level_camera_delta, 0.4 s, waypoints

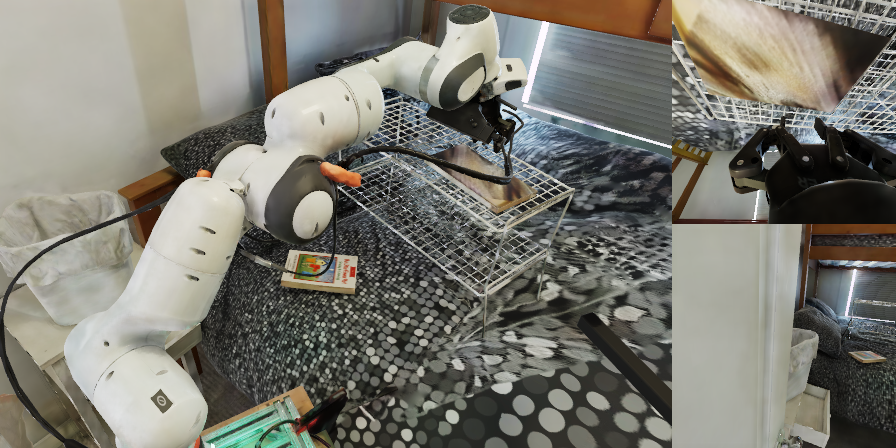R 342 530 980, 33 89 30, -66 -1 75, 55. Camera 923, 0 61 79, 100 0 0

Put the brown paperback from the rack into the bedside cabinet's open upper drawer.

R526511482501511497533
